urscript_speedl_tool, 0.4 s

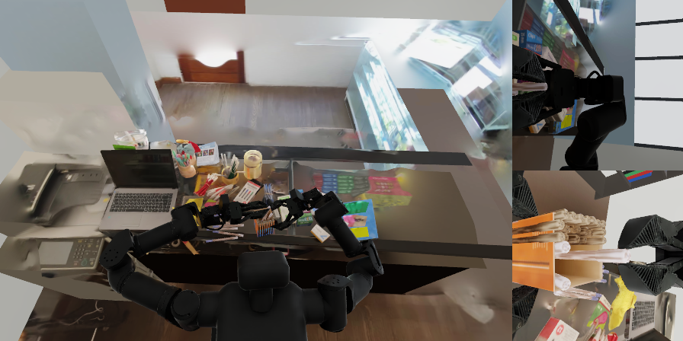R 76 1121 503, -83 52 -20, -22 2 97, 72. L 64 1007 506, 96 14 23, 24 -2 -97, 10. Camera 1206, 1 82 57, 100 -2 0

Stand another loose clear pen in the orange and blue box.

speedl(in_tool([0.000, 0.000, 0.000, 0.00, 0.00, 0.00]), a=5) # right
rq_move(81) # right
speedl(in_tool([-0.058, -0.002, 0.010, 0.00, 0.00, 0.00]), a=5) # left
rq_move(248) # left
